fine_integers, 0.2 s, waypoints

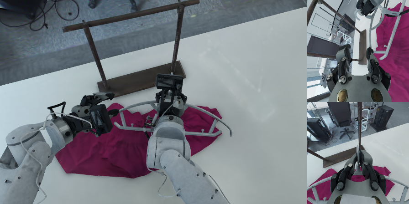R 563 -157 214, 89 -37 -28, -39 -92 -2, 6. L 549 36 230, 38 -86 -33, -73 -6 -68, 45. Camera 237 5 918, 37 -12 -92, -30 -95 0
56330,-15733,21353,23044,-4786,17249,569,54870,3558,23010,13427,-20054,16822,4493

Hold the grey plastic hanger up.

55444,-21950,26353,19827,-4702,19765,0,54523,-4293,20810,13422,-19985,16876,4570
